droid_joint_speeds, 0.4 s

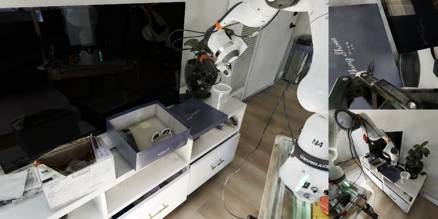R joints -46 35 7 -109 67 152 22, 562 -395 393, 59 13 -79, 71 -56 44, 85. Camera 164 679 918, 41 -75 -53, -86 -50 5

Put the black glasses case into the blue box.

[0.04, 0.38, -0.03, 0.44, -0.08, -0.02, 0.08, 0.03]
